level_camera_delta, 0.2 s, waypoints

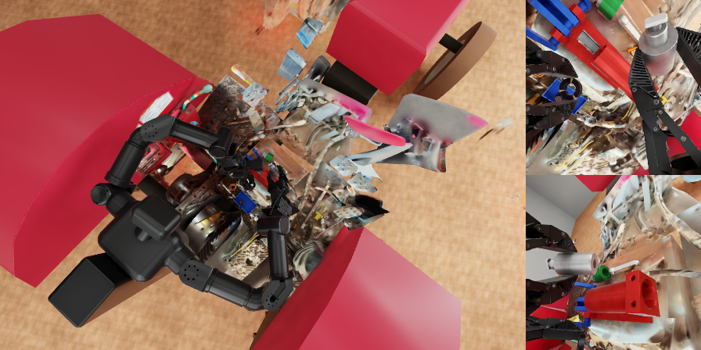R 60 1312 226, -9 66 75, -81 38 -44, 39. L -58 1382 166, 32 89 -32, -9 -31 -95, 38. Camera 1586, 0 99 15, 100 0 0

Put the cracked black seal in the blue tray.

R499500500500500500487 L490530480509505498488
